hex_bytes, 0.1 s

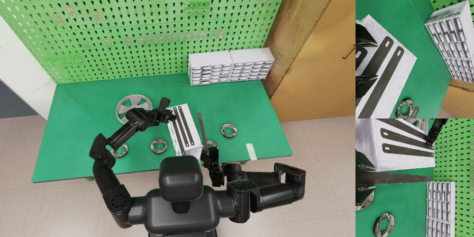R 149 1121 460, -11 50 86, 99 0 12, 23. L -47 1131 718, 58 63 52, 71 -8 -70, 46. Camera 1371, -2 85 52, 100 2 0

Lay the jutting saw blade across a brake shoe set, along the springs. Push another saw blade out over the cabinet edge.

76B8818537727F7844FFF7F282A7F5800800800935
